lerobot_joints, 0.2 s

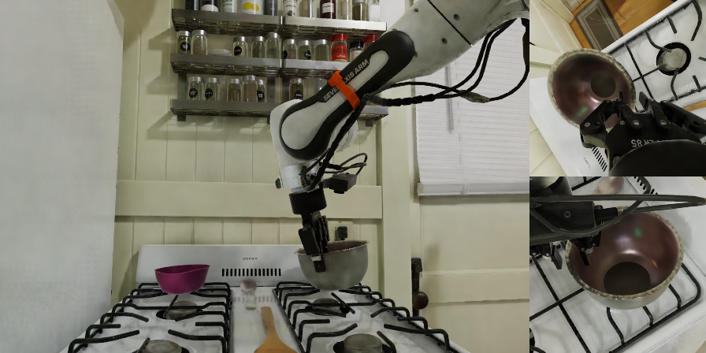R joints -11 12 17 -109 -19 115 -17, 585 -4 92, -6 -24 -97, -52 84 -18, 40. Camera 47 529 209, 81 -58 9, -58 -82 0
{"j1.pos": -11.0, "j2.pos": 12.4, "j3.pos": 16.9, "j4.pos": -109.1, "j5.pos": -18.8, "j6.pos": 114.6, "j7.pos": -17.0, "grip.pos": 46}

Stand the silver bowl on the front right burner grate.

{"j1.pos": -11.2, "j2.pos": 11.6, "j3.pos": 17.0, "j4.pos": -109.8, "j5.pos": -18.6, "j6.pos": 114.7, "j7.pos": -17.2, "grip.pos": 0}
